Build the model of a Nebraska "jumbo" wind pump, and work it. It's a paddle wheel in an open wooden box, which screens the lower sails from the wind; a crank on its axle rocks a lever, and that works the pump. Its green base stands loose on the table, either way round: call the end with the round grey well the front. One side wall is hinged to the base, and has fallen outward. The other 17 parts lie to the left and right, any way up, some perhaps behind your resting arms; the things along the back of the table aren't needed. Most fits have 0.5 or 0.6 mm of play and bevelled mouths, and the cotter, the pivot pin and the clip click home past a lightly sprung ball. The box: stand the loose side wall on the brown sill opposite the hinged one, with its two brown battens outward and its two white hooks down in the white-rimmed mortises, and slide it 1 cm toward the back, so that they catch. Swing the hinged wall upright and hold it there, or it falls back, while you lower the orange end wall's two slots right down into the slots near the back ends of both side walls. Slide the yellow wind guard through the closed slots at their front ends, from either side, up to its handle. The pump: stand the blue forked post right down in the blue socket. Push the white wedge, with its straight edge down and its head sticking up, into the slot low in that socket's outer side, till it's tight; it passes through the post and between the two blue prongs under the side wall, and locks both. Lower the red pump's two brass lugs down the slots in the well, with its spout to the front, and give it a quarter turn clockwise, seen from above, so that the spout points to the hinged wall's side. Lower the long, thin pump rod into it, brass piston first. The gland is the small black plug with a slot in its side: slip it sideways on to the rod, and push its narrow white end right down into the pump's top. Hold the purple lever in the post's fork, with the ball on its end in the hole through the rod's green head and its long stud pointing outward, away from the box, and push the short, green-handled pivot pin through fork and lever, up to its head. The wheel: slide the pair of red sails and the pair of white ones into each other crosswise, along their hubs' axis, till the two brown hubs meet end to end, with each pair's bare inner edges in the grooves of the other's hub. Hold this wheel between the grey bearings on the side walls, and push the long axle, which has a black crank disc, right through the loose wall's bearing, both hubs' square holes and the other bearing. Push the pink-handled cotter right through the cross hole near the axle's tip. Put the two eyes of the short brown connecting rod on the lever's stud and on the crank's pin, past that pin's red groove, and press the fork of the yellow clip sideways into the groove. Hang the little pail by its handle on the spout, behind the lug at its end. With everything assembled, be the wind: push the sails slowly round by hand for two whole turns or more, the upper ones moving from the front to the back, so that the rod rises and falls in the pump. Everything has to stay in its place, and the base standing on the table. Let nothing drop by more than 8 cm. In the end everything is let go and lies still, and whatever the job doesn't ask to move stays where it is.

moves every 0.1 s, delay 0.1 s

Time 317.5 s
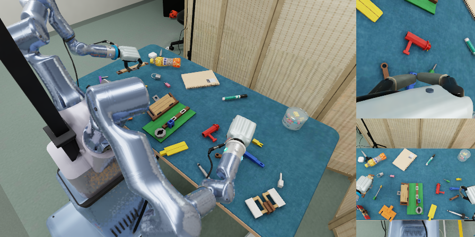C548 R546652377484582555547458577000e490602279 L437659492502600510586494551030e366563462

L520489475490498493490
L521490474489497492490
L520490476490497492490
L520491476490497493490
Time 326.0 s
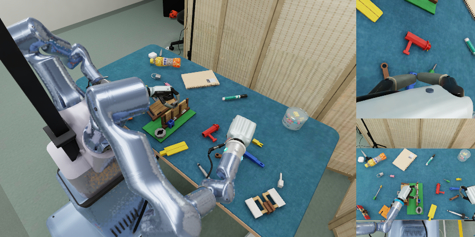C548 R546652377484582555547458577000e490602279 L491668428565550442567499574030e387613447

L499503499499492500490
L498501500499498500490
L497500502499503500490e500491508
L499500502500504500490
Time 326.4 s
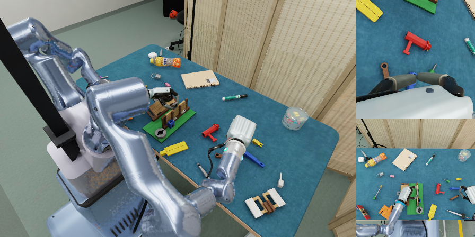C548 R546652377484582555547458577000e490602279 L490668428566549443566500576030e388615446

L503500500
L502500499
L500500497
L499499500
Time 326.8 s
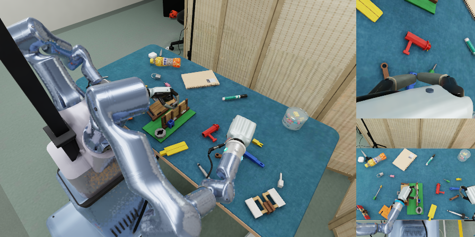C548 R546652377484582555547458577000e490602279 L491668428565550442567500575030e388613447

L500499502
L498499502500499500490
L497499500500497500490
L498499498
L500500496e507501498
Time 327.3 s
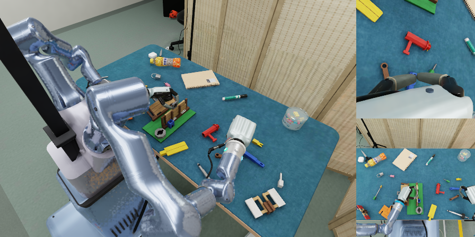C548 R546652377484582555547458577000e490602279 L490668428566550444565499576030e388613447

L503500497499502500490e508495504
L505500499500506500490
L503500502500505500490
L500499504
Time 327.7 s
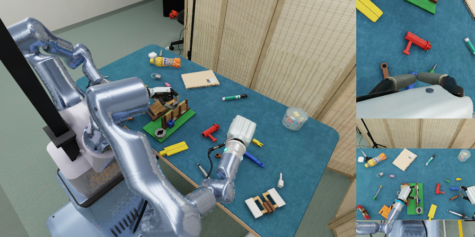C548 R546652377484582555547458577000e490602279 L491669428564549441568501573030e389612448

L499500502501499500490
L499502499501497499490
hold
hold
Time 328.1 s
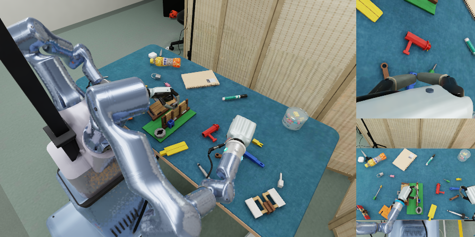C548 R546652377484582555547458577000e490602279 L491669428565549442567499575030e389613447

hold
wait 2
L499504500500501500490
L499507500
L500507500501501500490
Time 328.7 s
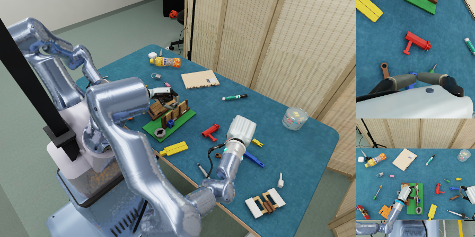C548 R546652377484582555547458577000e490602279 L491670428565549442567499574030e389613447

L501503500
L500502499
L500502499
L500502499
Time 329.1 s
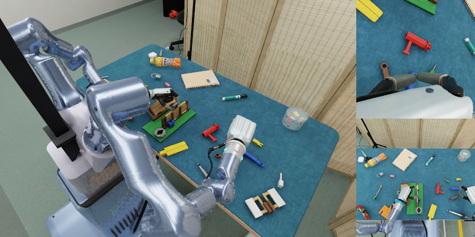C548 R546652377484582555547458577000e490602279 L491670428566548442567498574030e390614446

L500502499
L499502499
L499502499
L499502499
L500502499
L500502499
L499502499
L499502499
hold
L500503499
L500505499
L499505499
L499505499
L498505500
L498505500
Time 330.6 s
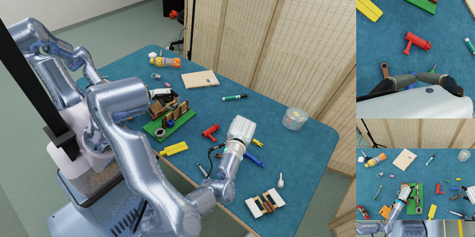C548 R546652377484582555547458577000e490602279 L492670428566548442567498574030e390614446

L498505500
L498505500
L498505500
L498505500
L498505500
L498505500
L498505500
L498505500
L498505500
L499504501
L501503503
L502502504
L502501505
L502501506
L503501507
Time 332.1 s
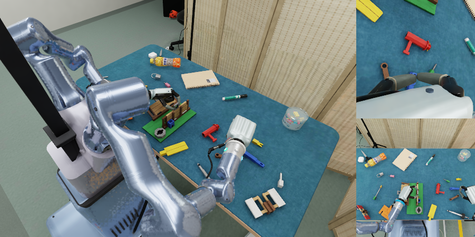C548 R546652377484582555547458577000e490602279 L492670428565548441568498574030e390613447

L503501507
L503501507
L502501506
L501501505
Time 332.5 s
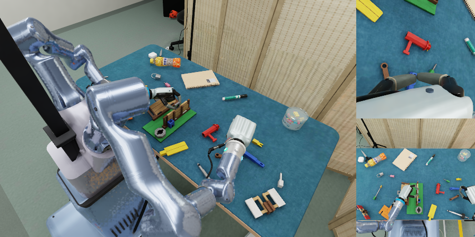C548 R546652377484582555547458577000e490602279 L493670429565549441568499574030e391613447

L500501504
L500501504
L500501504e504497502
L500501504
L500501504
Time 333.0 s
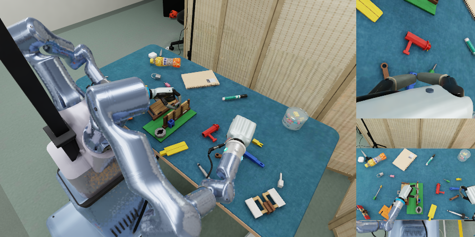C548 R546652377484582555547458577000e490602279 L493670429565549441568499574030e391612447

L500501504
L500501504
L500501504
L500501504
L500501504
L500501504
L500501503
L499500501500500500490
L499500502500500500519
L500500502500500500519
L500500501500500500516
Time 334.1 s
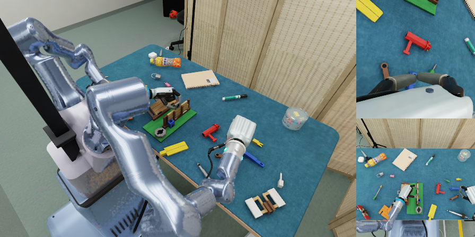C548 R546652377484582555547458577000e490602279 L493671429564549441568499574037e392612448

L501498501500500500505
L501497501
L502496501
L502497500
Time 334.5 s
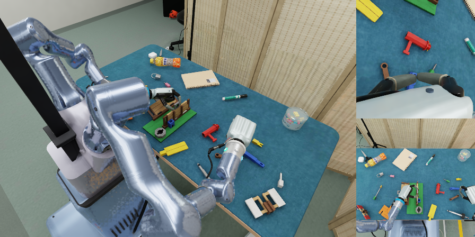C548 R546652377484582555547458577000e490602279 L493671430564549441567500574038e391612448

L497495503
L494493506
L492494508
L495497505
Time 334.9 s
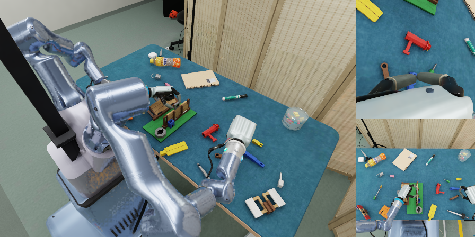C548 R546652377484582555547458577000e490602279 L491669431564549441568499574038e390610449

L496498504
L495497504
L494496505
L494496505
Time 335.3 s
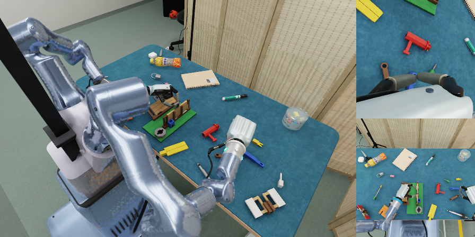C548 R546652377484582555547458577000e490602279 L490668433564549441568499574038e389609451

L494497506
L496498504
L498500501
hold
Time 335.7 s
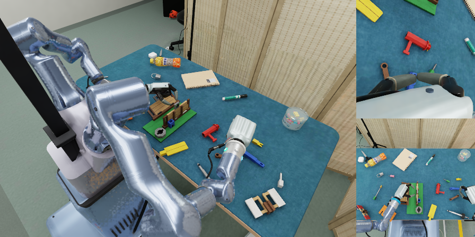C548 R546652377484582555547458577000e490603280 L488667434565549441568499574038e387608452

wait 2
R510500511500504500500
R520500522500507500500
R522498529500508501500
R523498529500508501500
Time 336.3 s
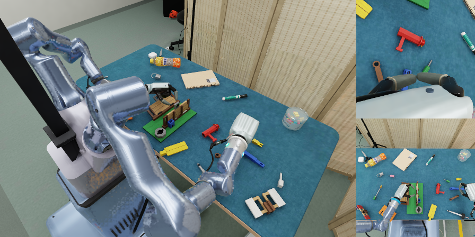C548 R554653385489583555554459573000e490609285 L488667434565549441568499574038e387608452

R523499529501508500500
R521499526501507500500
R513500516501505501500
R511500513500504501500
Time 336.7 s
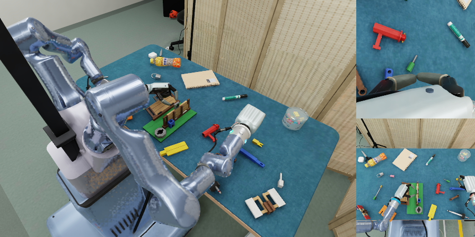C548 R560652393494582556559458568000e491615292 L488667434565549441568499574038e387608452

R511501513500504500500
R510500514500504500500
R508501511500503501500
R507500508500502501500
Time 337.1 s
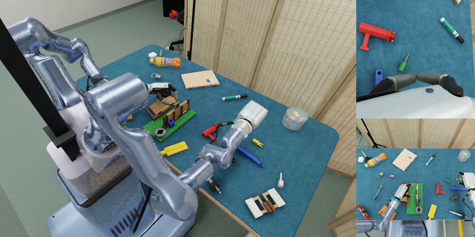C548 R564652398496582557563458565000e491619298 L488667434565549441568499574038e387608452

R506500507500502500500
R506500506
R505501506500502500500
R505501506
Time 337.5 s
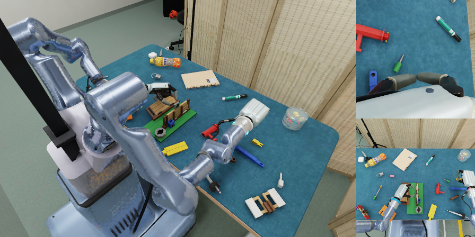C548 R567652400498582557565458564000e491621301 L488667434565549441568499574038e387608452

R504501506500502500500
R503501503
hold
hold
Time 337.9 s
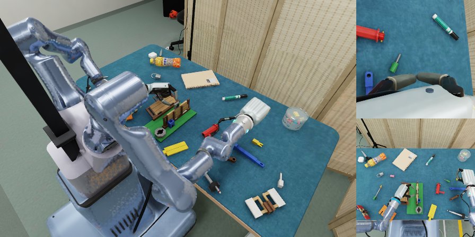C548 R568652402499582557566458562000e491622304 L488667434565549441568499574038e389607452

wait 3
Le512493504
Le525486506
L501498501e533483506
L501498502e536482503
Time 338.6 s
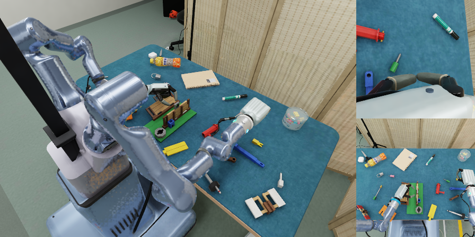C548 R568652402499582557566458562000e491622304 L488667433565548441568500574038e394604453

L501499502e539482499
L501499503e542482496
L501497504e544481492
L501497504e546482488
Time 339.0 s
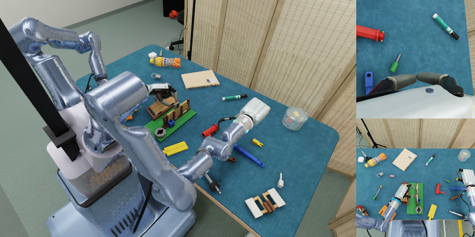C548 R568653402499582557566458562000e491622304 L488668433564548441568501574038e404600453

L501497503
L501497503
L500497505
L500498504
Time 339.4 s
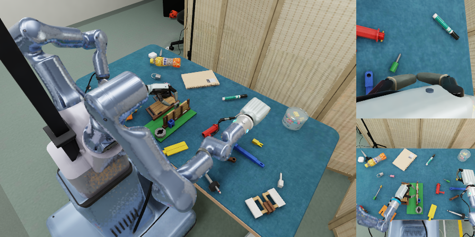C548 R568653402499582557566458562000e491622304 L488667434564549441568500574038e412597451

L500498502
hold
hold
hold
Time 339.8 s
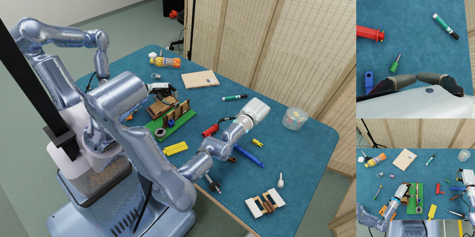C548 R568653402499582557566458562000e491622304 L488667434564549441568499574038e413596451

hold
hold
hold
L505490517501496505500
L509479533503491510500
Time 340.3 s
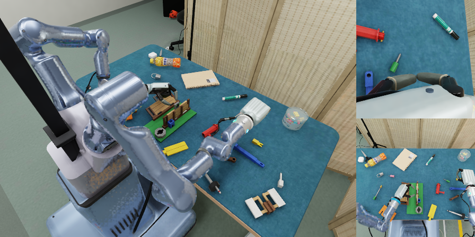C548 R568653402499582557566458562000e491622304 L488667435563551442566502575038e415592451

L511477542504489511500
L509485539503489512500
L505493525502493508500
L503493522502492508500
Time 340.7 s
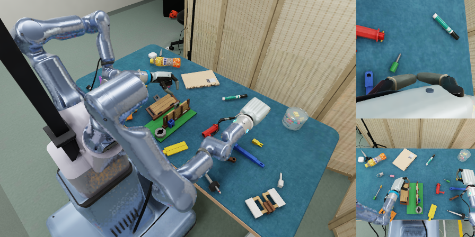C548 R568653402499582557566458562000e491622304 L491661451562565455553508585038e419577453

L499498526503489513500
L497496527503488513500
L495496523503488513500
L489499518503488513500
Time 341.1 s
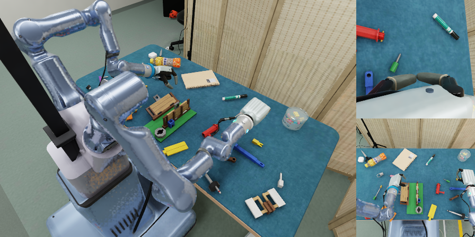C548 R568653402499582557566458562000e491622304 L488662460554577467538513592038e424570450

L488499514503488513500
L482502509503487514500
L479502505503487513500
L473505498503488513500
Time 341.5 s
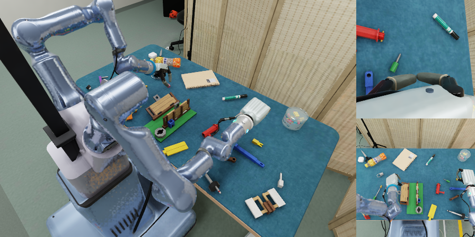C548 R568653402499582557566458562000e491622304 L479663464541589481516514598038e430566444

L469507495504488513500
L468508490503489513500
L469509488503490512500
L475507490502492509500
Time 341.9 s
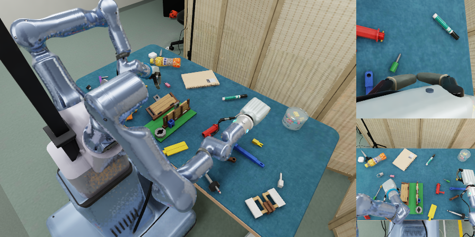C548 R568653402499582557566458562000e491622304 L466666461527596490498511599038e435568438

L475507488502493508500
L472508486502493509500
L468510483502493510500
L481506489501496506500
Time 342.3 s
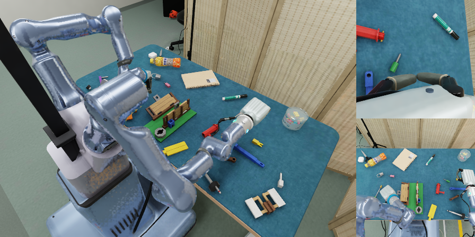C548 R568653402499582557566458562000e491622304 L455669456515599494488507599038e438573434

L482507489501496505500
L476508487502494506500
L471511482501494507500
L481508488501496505500
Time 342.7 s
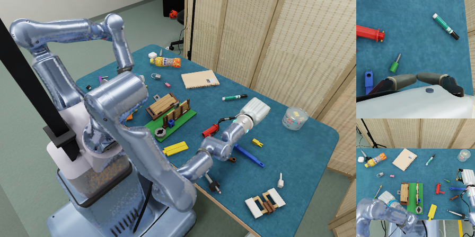C548 R568653402499582557566458562000e491622304 L446673451508600497480504598038e439578430

L486509491500497504500
L487509492500497503500
L487510491500497503500
L489508493501498503500
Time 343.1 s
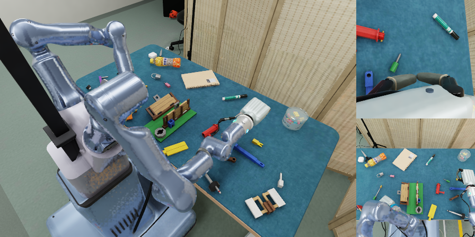C548 R568653402499582557566458562000e491622304 L441675448504600498477503597039e440582428

L491507494
L493506496500498501500
L494505497
L494504497500498502500
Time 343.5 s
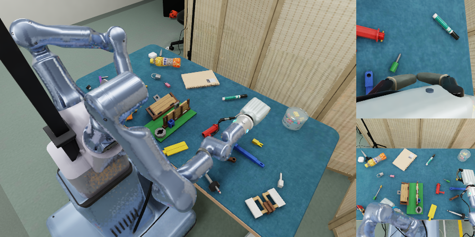C548 R568653402499582557566458562000e491622304 L439678446502600499475502597039e440585426

L493505497
L494505497
L496503498
L498501499
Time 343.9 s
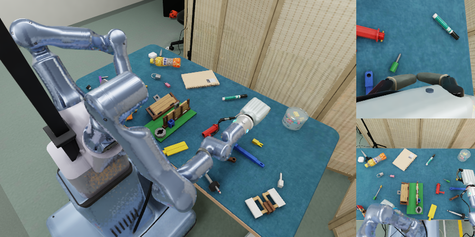C548 R568653402499582557566458562000e491622304 L437679445501600499474501596039e440587425

hold
hold
L500511500
L500519500
L500521499
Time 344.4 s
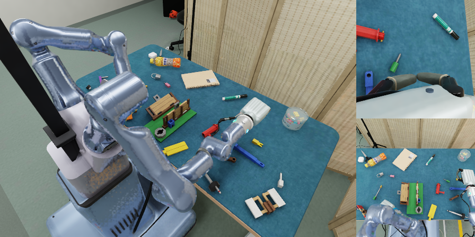C548 R568653402499582557566458562000e491622304 L437683445501600499474501596039e439589424

L499514499
L500511499
L500511500
L500510500
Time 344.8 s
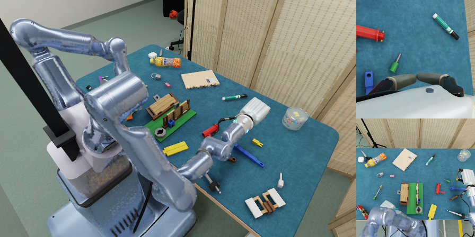C548 R568653402499582557566458562000e491622304 L437687445501600499474501596039e438593422

L500509500
L500508500
L500508500e501504492
L500508500e501503492
